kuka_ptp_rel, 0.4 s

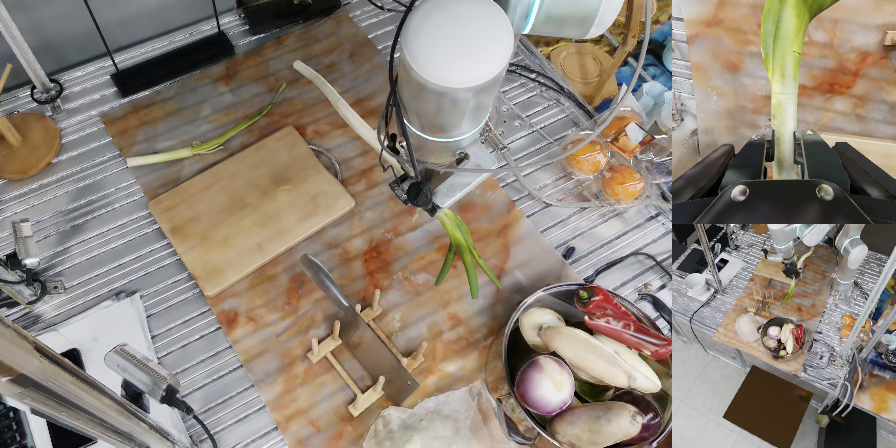R joints 53 8 1 128 4 18 -47, 265 220 210, -18 -12 -98, 97 14 -20, 15. Camera 623 546 990, -24 -39 -89, -88 48 2

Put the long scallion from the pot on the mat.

PTP_REL {A1 -13.52, A2 -22.42, A3 0.28, A4 -10.25, A5 7.43, A6 -7.12, A7 -14.24}
GRIP(0.2)
